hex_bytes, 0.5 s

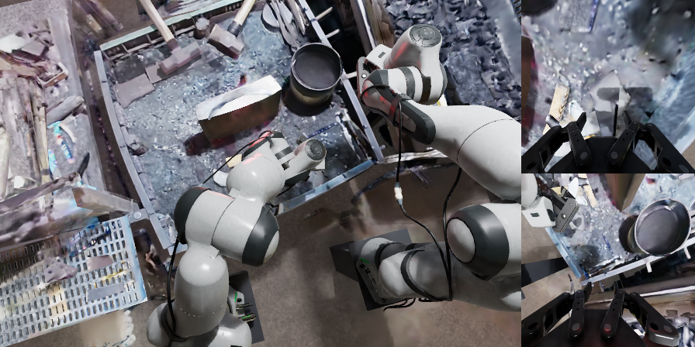R 368 971 428, 0 100 0, 1 0 100, 50. L 109 1238 240, -15 99 0, 74 11 -67, 81. Camera 1304, 0 98 18, 100 0 0

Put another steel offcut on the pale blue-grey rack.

80080080080080080070082582E8B180080080008A
